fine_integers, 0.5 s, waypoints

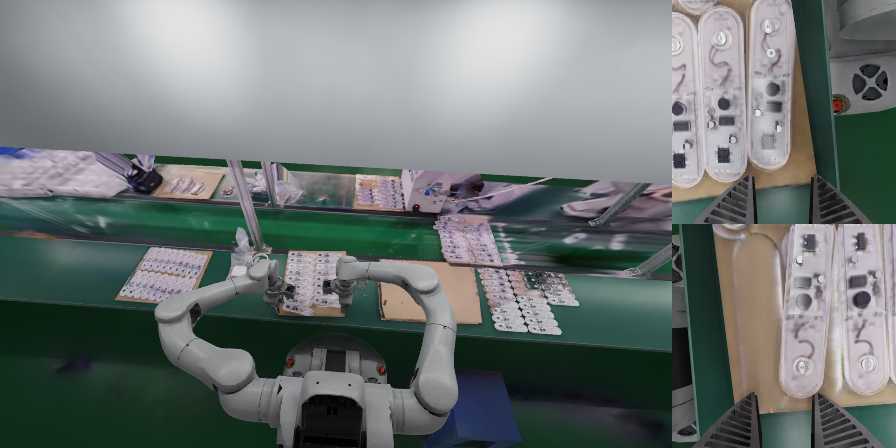R 460 -22 21, 0 0 -100, 100 -4 0, 43. L 434 275 32, 0 0 -100, -99 13 0, 44. Camera -99 -4 1255, 65 3 -76, 7 -100 2
45957,-2162,2109,22647,21727,48,4306,43445,27476,3243,-20753,23552,-54,4370

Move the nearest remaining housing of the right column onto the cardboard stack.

47467,732,2291,23406,20826,-10,4497,43443,27500,3233,-20763,23557,-64,4540
